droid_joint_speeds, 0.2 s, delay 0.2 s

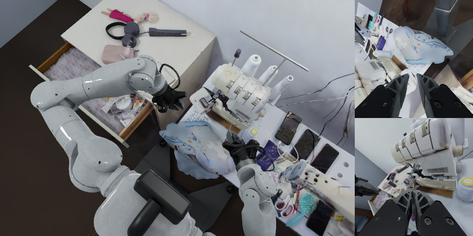R joints -91 -42 77 -136 99 39 -30, 384 -54 208, 59 66 -47, 39 -74 -54, 2. L joints 52 -13 -54 -122 -3 -18 -71, 348 173 195, 15 -48 -87, -52 71 -48, 17. Camera 94 -16 1044, 24 19 -95, 62 -78 0

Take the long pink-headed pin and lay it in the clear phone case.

[0.41, -0.25, -0.32, 0.11, 0.08, -0.01, -0.01, 1.00, -0.25, -0.15, 0.06, -0.14, 0.13, -0.29, 0.20, 0.80]
